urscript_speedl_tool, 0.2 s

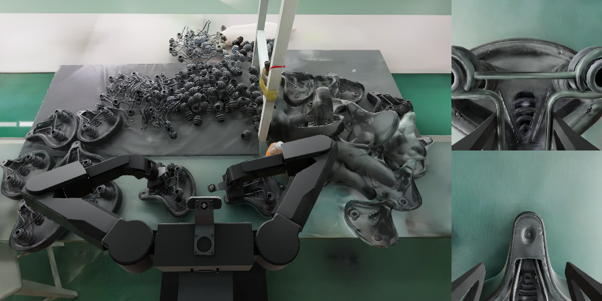R 40 1065 426, -4 100 -1, -21 0 98, 77. L -236 1047 462, 52 86 -3, 8 -9 -99, 48. Camera 1166, 1 86 51, 100 -1 0

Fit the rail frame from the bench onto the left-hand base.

speedl(in_tool([0.000, 0.000, 0.000, 0.00, 0.00, 0.00]), a=5) # right
rq_move(56) # right
speedl(in_tool([-0.018, -0.002, 0.000, -0.01, -0.02, -0.01]), a=5) # left
rq_move(178) # left
